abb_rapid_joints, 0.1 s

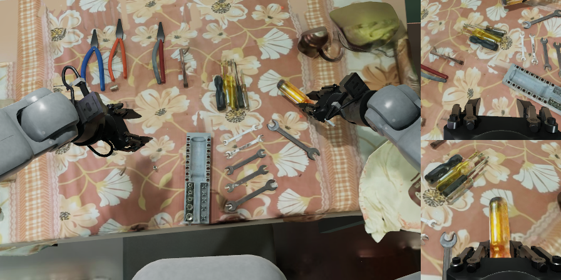R joints 74 21 -132 104 79 -24 -20, 495 -288 39, 37 39 -84, 72 -69 0, 30. L joints -89 -57 129 -120 -105 20 17, 406 90 169, 21 -46 -86, -90 -43 0, 57. Camera 112 -40 1167, 25 -1 -97, -5 -100 0
T_ROB_R: MoveAbsJ [73.9,20.6,-131.6,104.0,79.3,-24.2,-20.1], vmax, fine, tool0;
T_ROB_R: g_MoveTo 29.7;
T_ROB_L: MoveAbsJ [-89.1,-57.0,129.2,-120.2,-104.6,19.5,16.9], vmax, fine, tool0;
T_ROB_L: g_MoveTo 57.2;

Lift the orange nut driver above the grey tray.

T_ROB_R: MoveAbsJ [77.9,22.0,-134.5,104.9,81.3,-24.2,-20.4], vmax, fine, tool0;
T_ROB_R: g_MoveTo 0.0;
T_ROB_L: g_MoveTo 58.0;
